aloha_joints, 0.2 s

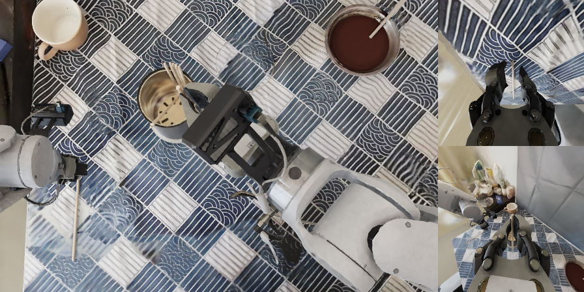R joints -31 -44 25 -131 -31 25 28, 405 43 386, 63 75 -21, 77 -64 0, 3. L joints 11 -33 21 -96 -14 33 -43, 337 309 26, 0 0 -100, -3 -100 0, 23. Camera 292 -6 866, 11 2 -99, 0 -100 -2
[0.194, -0.577, 0.372, -1.675, -0.244, 0.574, -0.749, 0.19, -0.549, -0.762, 0.436, -2.294, -0.548, 0.444, 0.488, 0.03]

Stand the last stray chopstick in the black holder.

[0.209, -0.586, 0.372, -1.662, -0.246, 0.570, -0.735, 0.18, -0.549, -0.762, 0.436, -2.294, -0.548, 0.444, 0.488, 0.00]
